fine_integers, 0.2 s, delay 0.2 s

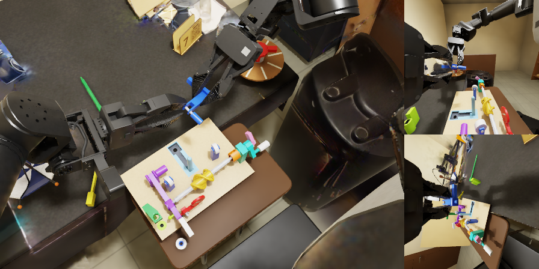R 439 -28 179, -6 74 -67, -97 -20 -13, 18. L 440 23 188, -12 -95 -29, 7 28 -96, 35. Camera 134 182 787, 35 -24 -91, -58 -82 0
43886,-2767,17934,-19216,14778,7257,1773,43987,2288,18787,-1887,-24709,18402,3459

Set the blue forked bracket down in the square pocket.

43884,-2764,17934,-19222,14786,7252,0,43486,-477,18102,-2135,-24842,18323,0
